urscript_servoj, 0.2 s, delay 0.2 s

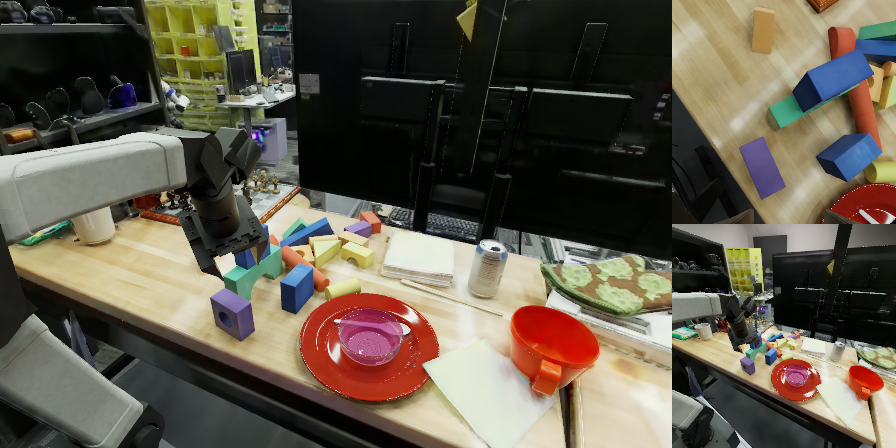R joints 6 74 68 -56 -17 -50, 285 47 165, 40 34 -85, 83 -53 18, 61. Camera -88 -338 537, 77 41 -49, 47 -88 1
servoj([0.0986, 1.2989, 1.1880, -0.9811, -0.3050, -0.8804])
rq_move(43)

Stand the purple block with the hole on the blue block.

servoj([0.0407, 1.2408, 1.0732, -0.9416, -0.4266, -1.1822])
